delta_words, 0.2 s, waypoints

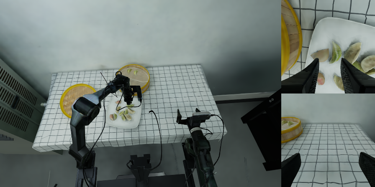R 257 758 376, -5 27 96, 100 -1 6, 99. L -85 831 503, 10 99 8, 11 7 -99, 35. Camera 916, -1 83 55, 100 2 0

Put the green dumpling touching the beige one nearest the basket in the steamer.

R right 0 L left 2 down 13 near 11 tipnear 2 cw 2 tipleft 2
